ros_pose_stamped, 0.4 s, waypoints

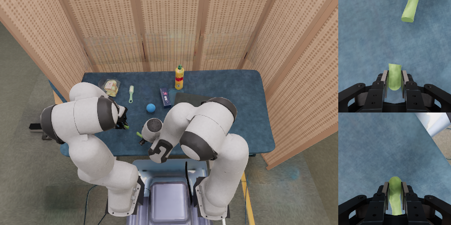R 274 144 68, 19 24 -95, -79 61 0, 16. L 361 292 68, -8 -29 -95, -96 28 0, 17. Camera -188 -21 1163, 51 2 -86, 3 -100 -1
right_pose: {position: {x: 0.2735, y: 0.1443, z: 0.0680}, orientation: {x: -0.434, y: 0.887, z: 0.068, w: 0.141}}
right_gripper: {position: 0.0161}
left_pose: {position: {x: 0.3609, y: 0.2921, z: 0.0676}, orientation: {x: 0.593, y: -0.790, z: 0.093, w: 0.122}}
left_gripper: {position: 0.0174}

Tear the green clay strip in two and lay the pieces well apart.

right_pose: {position: {x: 0.2759, y: 0.1257, z: 0.0682}, orientation: {x: -0.434, y: 0.888, z: 0.068, w: 0.140}}
right_gripper: {position: 0.0003}
left_pose: {position: {x: 0.3604, y: 0.2848, z: 0.0669}, orientation: {x: 0.592, y: -0.791, z: 0.092, w: 0.122}}
left_gripper: {position: 0.0001}
